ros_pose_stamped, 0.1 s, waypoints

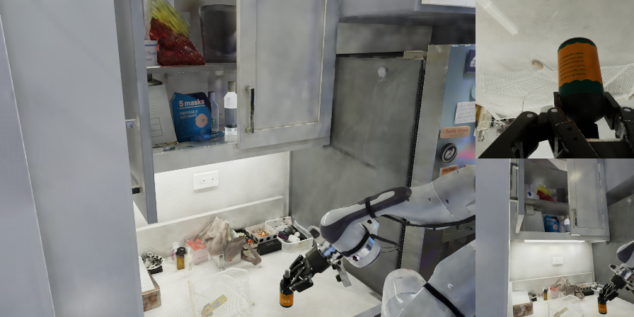R 396 -2 118, 43 55 -72, -80 60 -2, 45. Camera -325 714 851, 77 -56 -30, -59 -81 0
pose: {position: {x: 0.3959, y: -0.0020, z: 0.1182}, orientation: {x: -0.417, y: 0.829, z: 0.160, w: 0.337}}
gripper: {position: 0.0447}

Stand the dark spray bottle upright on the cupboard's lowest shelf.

pose: {position: {x: 0.4242, y: 0.0207, z: 0.2078}, orientation: {x: -0.359, y: 0.852, z: 0.147, w: 0.351}}
gripper: {position: 0.0046}
